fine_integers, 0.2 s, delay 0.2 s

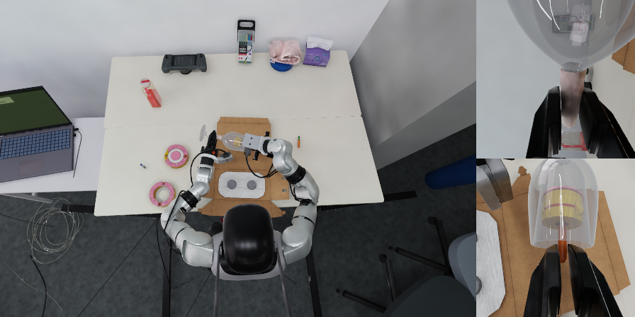R 365 -28 158, 37 59 -71, 93 -28 25, 7. L 417 102 148, 97 -24 0, -1 0 -100, 14. Camera 34 27 1016, 31 -1 -95, -4 -100 0
36500,-2831,15812,-20845,-17255,-10509,663,41661,10166,14772,-10905,13875,-13836,1357

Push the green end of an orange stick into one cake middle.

35587,-6475,15510,-21029,-17199,-10420,0,41744,10348,14698,-10983,13757,-13688,0
